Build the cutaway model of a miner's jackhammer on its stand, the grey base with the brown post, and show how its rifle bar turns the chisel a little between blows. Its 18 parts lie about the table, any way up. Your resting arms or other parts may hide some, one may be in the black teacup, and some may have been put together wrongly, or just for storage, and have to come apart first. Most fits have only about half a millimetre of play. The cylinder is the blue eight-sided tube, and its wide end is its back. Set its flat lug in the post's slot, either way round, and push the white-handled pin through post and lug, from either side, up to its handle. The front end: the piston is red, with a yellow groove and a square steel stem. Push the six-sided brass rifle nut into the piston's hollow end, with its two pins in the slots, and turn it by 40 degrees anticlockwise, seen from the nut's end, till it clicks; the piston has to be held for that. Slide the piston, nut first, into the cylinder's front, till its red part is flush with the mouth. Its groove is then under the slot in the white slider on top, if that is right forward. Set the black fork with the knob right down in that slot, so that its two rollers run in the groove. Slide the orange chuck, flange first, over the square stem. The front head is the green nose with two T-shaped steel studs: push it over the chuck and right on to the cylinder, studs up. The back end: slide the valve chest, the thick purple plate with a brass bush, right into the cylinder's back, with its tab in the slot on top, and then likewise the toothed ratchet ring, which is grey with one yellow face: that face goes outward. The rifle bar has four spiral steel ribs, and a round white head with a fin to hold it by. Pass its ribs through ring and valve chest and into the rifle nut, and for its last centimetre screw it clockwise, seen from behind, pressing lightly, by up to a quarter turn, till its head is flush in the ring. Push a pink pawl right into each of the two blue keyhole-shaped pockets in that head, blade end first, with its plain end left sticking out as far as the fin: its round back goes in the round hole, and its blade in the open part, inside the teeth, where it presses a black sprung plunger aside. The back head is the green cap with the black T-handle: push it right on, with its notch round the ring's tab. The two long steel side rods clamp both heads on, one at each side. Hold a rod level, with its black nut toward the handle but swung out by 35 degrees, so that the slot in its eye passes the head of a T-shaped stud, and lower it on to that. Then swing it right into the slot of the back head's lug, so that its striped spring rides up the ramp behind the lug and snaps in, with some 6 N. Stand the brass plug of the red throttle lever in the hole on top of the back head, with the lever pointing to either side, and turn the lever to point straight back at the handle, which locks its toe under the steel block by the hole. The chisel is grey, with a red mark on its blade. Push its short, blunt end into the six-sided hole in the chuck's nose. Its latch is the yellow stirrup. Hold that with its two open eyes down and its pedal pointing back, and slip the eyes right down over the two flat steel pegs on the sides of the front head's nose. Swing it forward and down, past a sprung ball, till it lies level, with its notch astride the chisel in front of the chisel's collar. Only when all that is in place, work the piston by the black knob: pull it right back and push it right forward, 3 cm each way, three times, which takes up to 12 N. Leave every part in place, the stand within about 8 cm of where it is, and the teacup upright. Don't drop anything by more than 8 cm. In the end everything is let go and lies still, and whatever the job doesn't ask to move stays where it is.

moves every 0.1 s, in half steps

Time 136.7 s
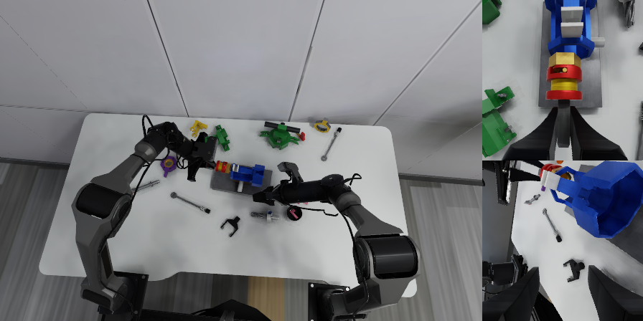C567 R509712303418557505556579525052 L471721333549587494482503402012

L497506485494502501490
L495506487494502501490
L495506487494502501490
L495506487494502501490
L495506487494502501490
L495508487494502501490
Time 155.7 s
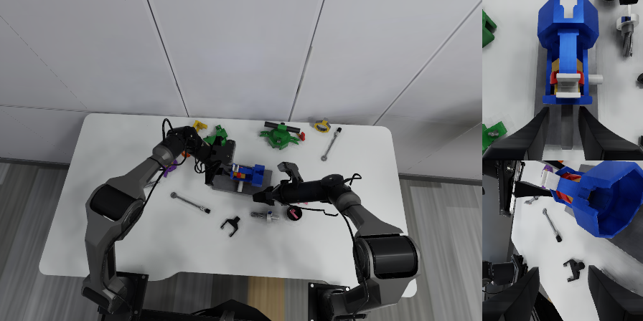C567 R509712303418557504556579525052 L485721329549587492483500401033

L495508497
L493508496
L493508496
L493508496
L493508496
L493508496
L495508497
L495508497
L495506497
L495506497
L495506497
L495506497
L495506497
L496506499
L498504500
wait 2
L485458495500498500500
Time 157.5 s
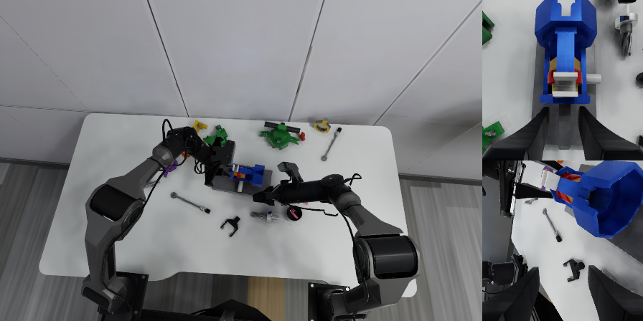C567 R509712303418557504556579525052 L485721329549587492483500401033

L472412490500496500500
R490494498513480495500 L489398465503482503500
R482488498526460492500 L511408441505468505500
R476486497538444488500 L500458453510452512500
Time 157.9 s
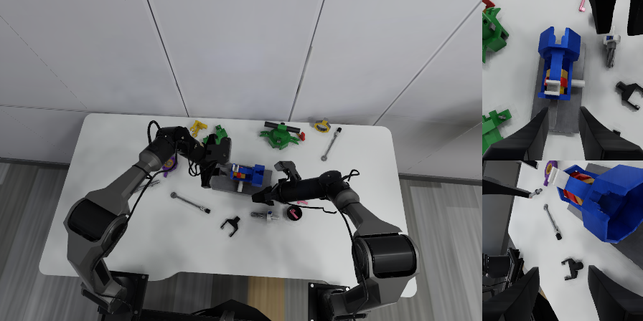C567 R508711303419558501555576533052 L483707324550587497491502400033

R475488492542438487500 L482498478514442518500
R477496491542436487500 L453524516525436518500
R479502491542436485500 L438530537531434517500
R481508492542436485495 L440522546539438507500
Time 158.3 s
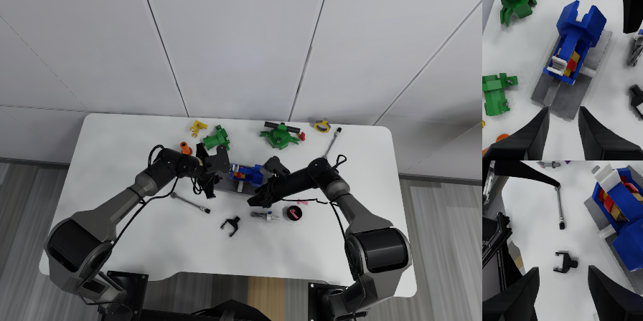C567 R504710302426566486540559570051 L476709323535590525527516405033

R483510492542436485495 L446514549544444498500
R483514492540436486500 L463506535545458483500
R483518492540436486500 L481502520543472471500
R483522492540434486500 L502508480530490458500
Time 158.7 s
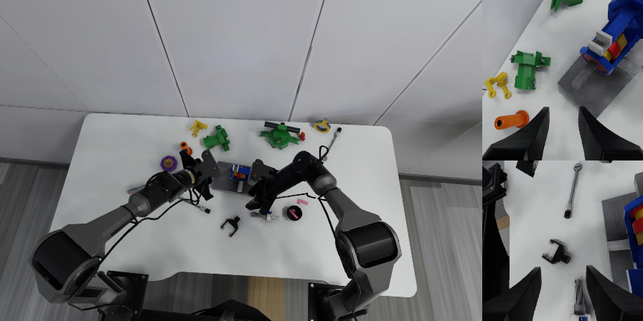C567 R501713300439576477514539591048 L469712326532579552551532420033

R483524494540434486500 L520516447518504447500
R483526494538434488495 L519526408499514440500
R483528494538434488495 L513534378484518435500
R483532492535432489500 L474534377483510441500
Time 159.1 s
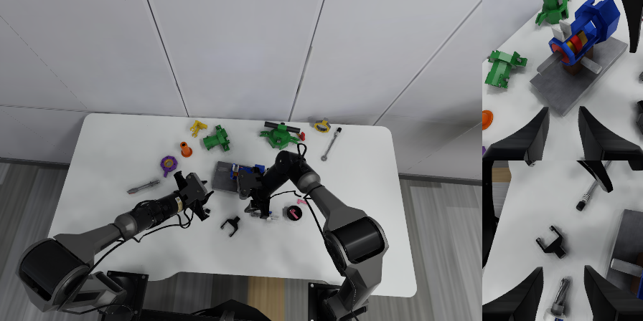C567 R499717298453584473480520596043 L469719310556566550555515418033

R483534492535432489500 L440530392487498448500
R483538492533432489500 L452510438496494464500
R483540492533432489500 L481496475500498480500
R483542492533430491500 L502490498504502491500
